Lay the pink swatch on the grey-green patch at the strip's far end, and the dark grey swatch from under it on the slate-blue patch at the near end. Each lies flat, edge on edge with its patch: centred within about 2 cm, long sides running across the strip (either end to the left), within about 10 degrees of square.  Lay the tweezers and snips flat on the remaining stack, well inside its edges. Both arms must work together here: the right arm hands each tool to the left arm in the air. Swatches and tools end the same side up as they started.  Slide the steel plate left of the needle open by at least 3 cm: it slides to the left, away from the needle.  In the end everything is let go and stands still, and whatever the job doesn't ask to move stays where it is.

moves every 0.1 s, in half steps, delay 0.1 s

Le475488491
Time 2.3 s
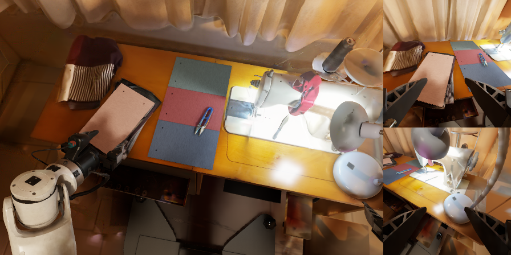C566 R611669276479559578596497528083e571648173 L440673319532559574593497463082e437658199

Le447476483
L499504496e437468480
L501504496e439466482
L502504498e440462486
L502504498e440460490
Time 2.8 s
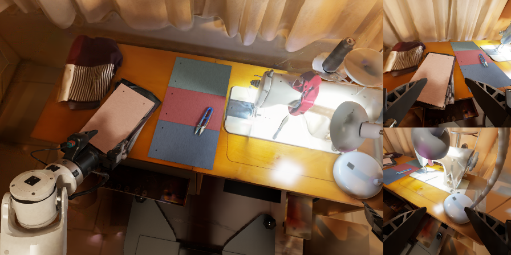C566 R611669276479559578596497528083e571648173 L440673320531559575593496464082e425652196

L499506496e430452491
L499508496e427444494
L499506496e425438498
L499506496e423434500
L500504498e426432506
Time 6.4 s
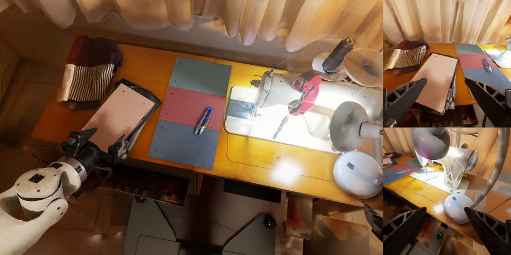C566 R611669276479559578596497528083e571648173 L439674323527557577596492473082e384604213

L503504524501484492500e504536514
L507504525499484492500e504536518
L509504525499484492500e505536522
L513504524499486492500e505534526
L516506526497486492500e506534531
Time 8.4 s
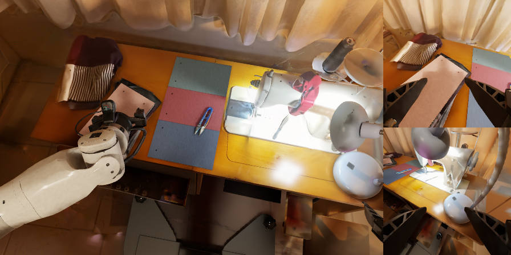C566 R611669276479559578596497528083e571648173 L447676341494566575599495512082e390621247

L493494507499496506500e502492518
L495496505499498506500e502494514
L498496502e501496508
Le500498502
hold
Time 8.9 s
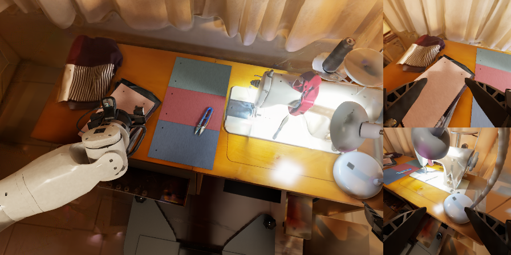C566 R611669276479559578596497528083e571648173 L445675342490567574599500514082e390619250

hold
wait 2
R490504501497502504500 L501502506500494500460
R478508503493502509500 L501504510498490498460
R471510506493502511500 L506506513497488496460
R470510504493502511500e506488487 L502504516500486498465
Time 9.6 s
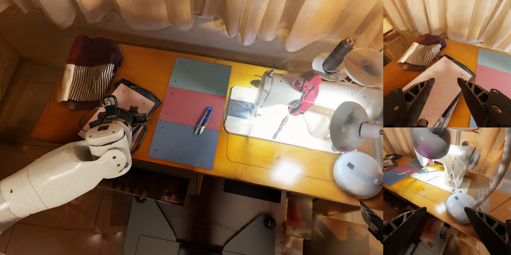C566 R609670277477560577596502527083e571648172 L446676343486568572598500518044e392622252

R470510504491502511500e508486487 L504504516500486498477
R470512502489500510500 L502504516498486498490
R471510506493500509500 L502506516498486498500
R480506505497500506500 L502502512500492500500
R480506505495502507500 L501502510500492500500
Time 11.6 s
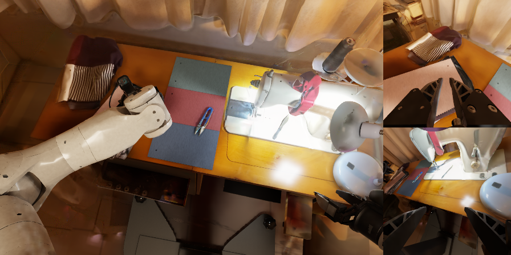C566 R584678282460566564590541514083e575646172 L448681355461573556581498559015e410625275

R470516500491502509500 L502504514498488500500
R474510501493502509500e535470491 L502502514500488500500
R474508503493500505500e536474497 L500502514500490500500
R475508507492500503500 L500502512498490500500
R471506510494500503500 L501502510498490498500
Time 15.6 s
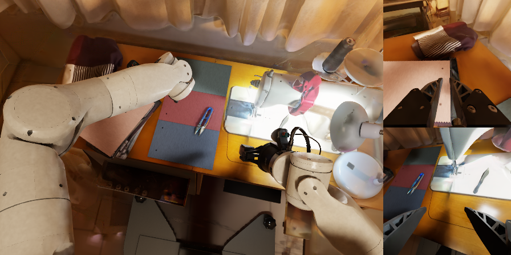C566 R542685316481581555597523500083e602647221 L450687366446576535555500584015e436600296

R475500522499500494500e484508543
R482502519e495498537
R482500519501502494461
R478504517501506494461
R472504520503506496474
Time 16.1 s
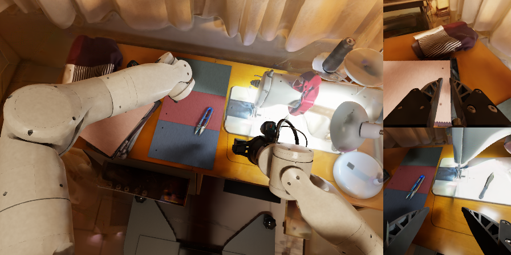C566 R537686320487582555598517498061e597650229 L450687366446576535554500584015e436600296

R476504519501506494493e476508533
R476504517501506494500e476506535
R474502520501504494500
R476504519501504494500
R482504517501504496500
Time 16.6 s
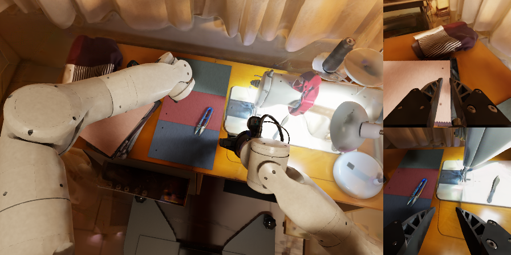C566 R532687324493582557599513494045e591652236 L450687366446576535554500584015e436599296

R480506513501508496500
R478506513503510496500
R472506514504510497500
R476508515503510496500
R474508514503510496500
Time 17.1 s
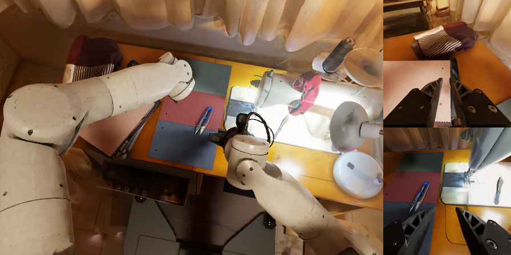C566 R526688329501580560599509486045e582656241 L450687366446576535554500584015e436599296

R474508514503510496500
R483504508502506498500
R483504508502506498500
R482506513503510496500
R474508514503512496500
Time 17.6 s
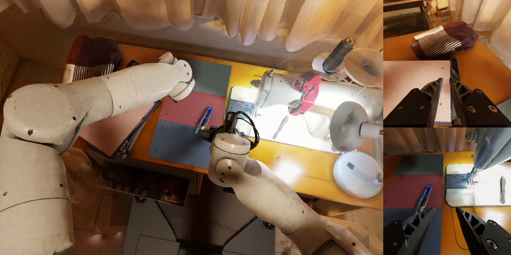C566 R521689331509579561597506478045e573657244 L450687366446576535554500584015e436599296

R474508514503512496500e446512503
R474508514503510496500e443512500
R477510507501510496500
R489508506502506498500
R487506506502506498500
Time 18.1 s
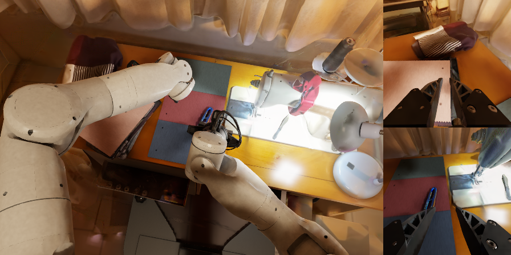C566 R515691335517576563595504469045e562659246 L450687366446576535554500584015e436599296

R487504510504508497500e457508492
R481504509502506498500e450508491
R482510504500506498500
R487508506502506498500
R487504506502506498500
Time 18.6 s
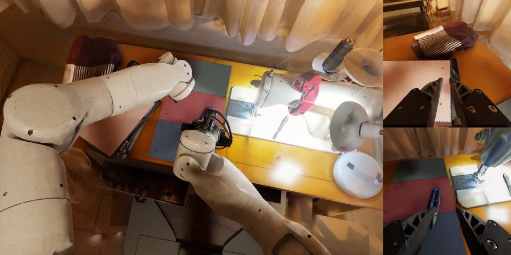C566 R512692337522574563593502464045e553660245 L450687366446576535554500584015e436599296

R489502506502506498500e456504486
R489502506e451506478
R490510499498504500500
R494508501500506498500
R492504503
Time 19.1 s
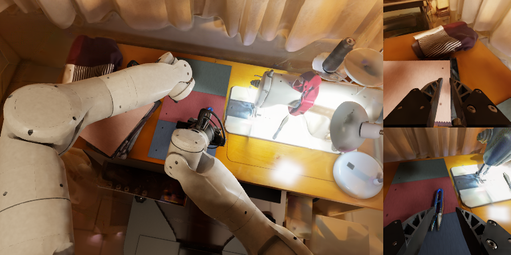C566 R509692338526573563592501460045e546661243 L450687366446576535554500584015e436599296

R492502503e463502483
R496500503502502498500e460502475
R494508497
R494506501498504500500
R492502503
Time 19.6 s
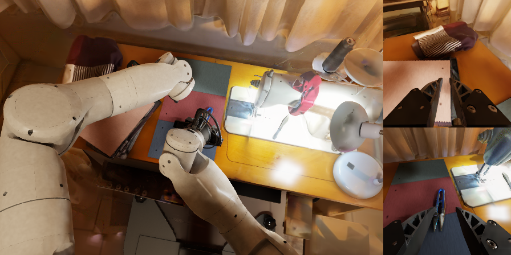C566 R508693339529572563591501458045e540661241 L450687366446576535554500584015e436599296

R495500505502504498500e475496493
R497502504e477498493
R492506499e494498503 Le502494500
R496504501
R497502504502502498500
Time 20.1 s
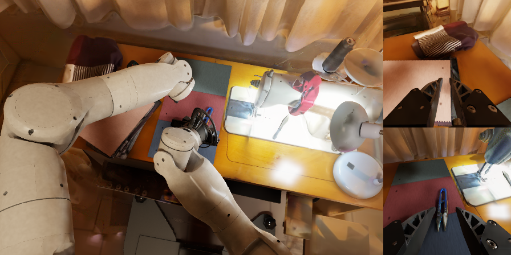C566 R506693339530572563590500456045e536660241 L450687366446576535554500584015e436599296

R496504503502504498500
R494500503
hold
hold
hold
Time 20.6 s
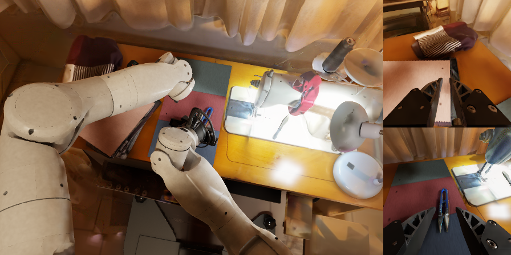C566 R506694340532571563589500455045e536659242 L450687366446576535554500584015e436599296

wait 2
R498504500 L500506502
R496510501 L503510504
R494512501 L500512502
R494510501500498500500 L500512502
R496506501 L500508502
R498506500 L500508500
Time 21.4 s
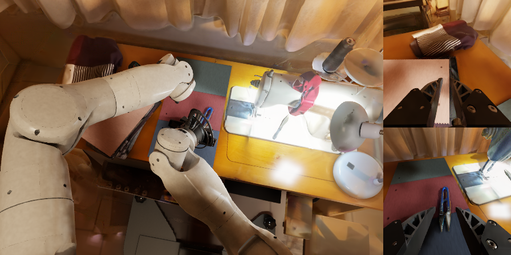C566 R505695340532571563589500455045e535659242 L451689366446576535555500584015e437600297

R500508500 L500508502
R500508500 L500510500
R500508500500498500500 L500508502
R500508500 L500508502
R502508500 L500506500
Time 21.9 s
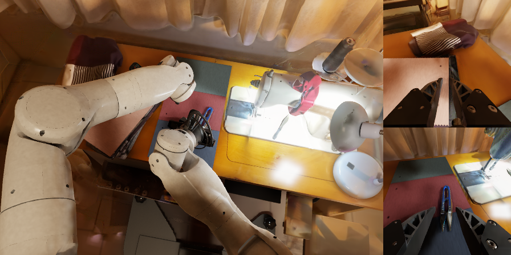C566 R504697340531571564590500456045e535659242 L451691367446576535555500584015e438601297

R502508500 L500506500
R502510500 L500506500
R502510500 L500508500
R504510497 L500508500
R504510499 L498504500
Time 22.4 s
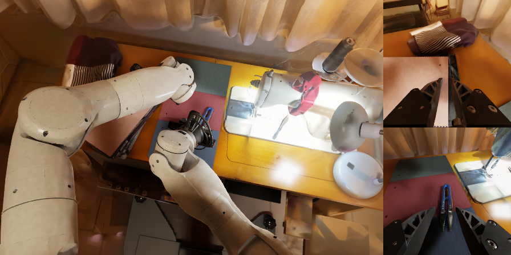C566 R504698340531571564590500456045e536659242 L451692367446576535555500584015e439602297

R502512500 L500502500
R502510500
R502506500
hold
hold
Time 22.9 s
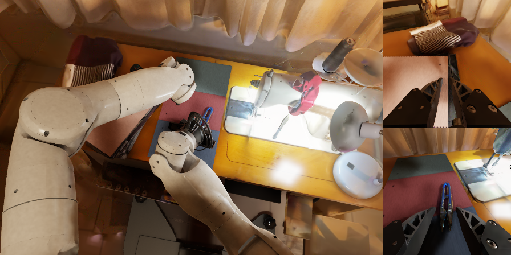C566 R504700340531571564590500456045e536659242 L451692367446576535555500584015e439603297

hold
R502502500500500500460 L500500498500500500485
R502502500500500500460 L500500498500500500485
R502500498500500500469 L500500500500500500493
R500500498500500500475 L498500500500500500493
R500500498498500500475 L498500500500500500493
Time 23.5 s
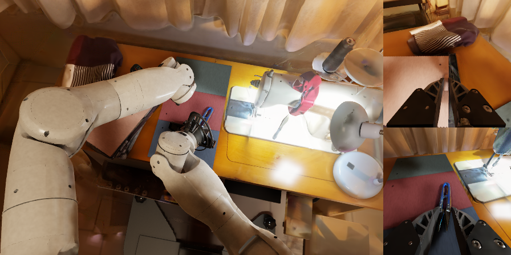C566 R504700340531570564590500456026e536659242 L451692367446576535555500584008e439603297

R500500500498500500475
hold
hold
R500490500 L500488502
R502480500500498500490 L502478502
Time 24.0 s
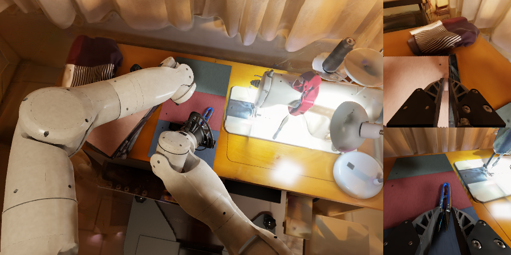C566 R505700340531571563590500456026e536660241 L451692367446576535555500584008e439602297

R506472499502490502490 L503474504
R514474498502484502490 L502478502
R516478498502486500490e510512472 L500482502
R510482499502492500490e495508474 L502490502
R504490497498496502490 L502496500
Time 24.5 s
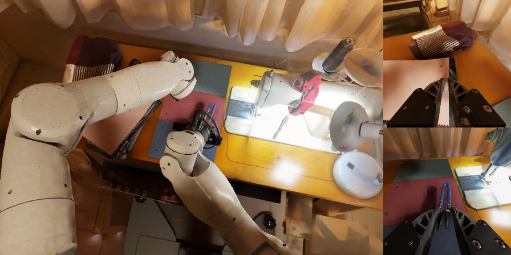C566 R507695340526570566593499464026e539661238 L451687367446576535555500584008e438600297

R504490499500496502490
R502490502502496502490
R502494500e496502488
Re491502491
hold
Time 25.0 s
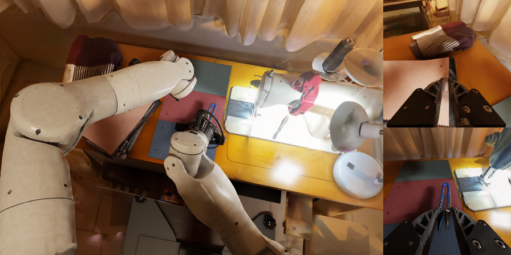C566 R508693339524571567594500467026e539662236 L451687367446576535555500584008e438599297

R498496502
R498496502
R498496502
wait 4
R508498497500496500490 L507492507
R513496492500492500490 L512484515500502500493
R517498490498492500490 L513482518
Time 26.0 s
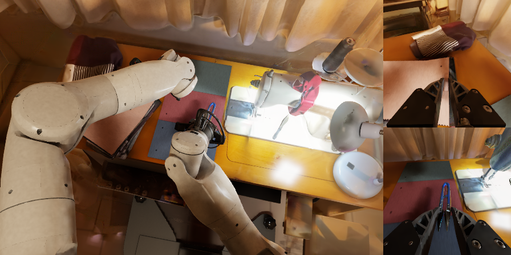C566 R508692339522570568595500469026e539662235 L452686368446577535555500583008e439599297

R517498488498492500490 L512488517502504500493
R518496487500492500490e511508474 L519492518502506500493
R520498487500492500490e510508472 L523492519502506500493
R518500485498492500490 L523492519502506500493
R520498487500492500490 L520494517500506500493
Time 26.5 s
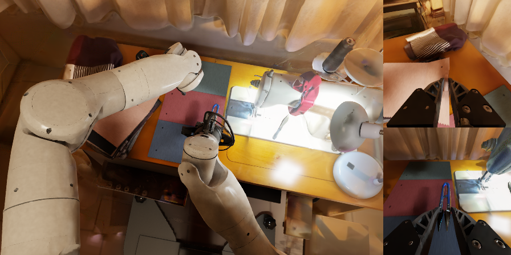C566 R512691337516571569597500477026e544664230 L457683372448576538559499581008e443599298

R518498487500492500490 L520494517500506500493
R520498485500492500490 L521494519502506500493
R518496485500490500490 L522498515504508497493
R520496485498490500490 L524502513503508496493
R520496487498490500490 L526504511503508496493
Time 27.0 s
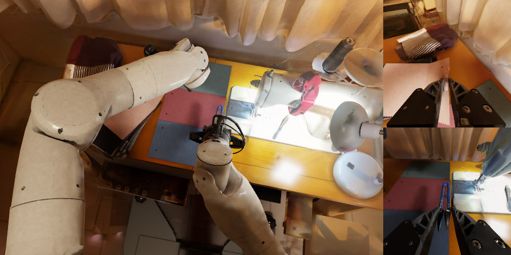C566 R517689334511571570599500485026e551665227 L463682376452577543564497577008e446599298

R522496487500490500490e550500497 L526504513504510497493
R522496487500490500490e556498499 L526504513504510497493
R523494489502490498490 L526504513506510497493
R518492487500490498490 L526504513506508497493
R520496483498490500490 L525506509505510495493
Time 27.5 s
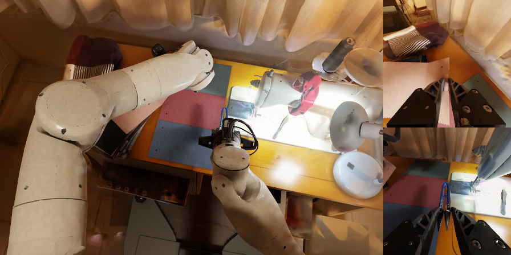C566 R522687331504571571600500494026e562665225 L470682379458576549570492571008e447600298

R524494485500488500490e571486503 L527506508505510493493
R528494484500488498490e584480507 L523508507505510495493
R528490486502488498490 L527508506505512495493e492516497
R522490485500488500490 L525508507505512493493e490516497
R522494485500490500490 L519508504503508494493
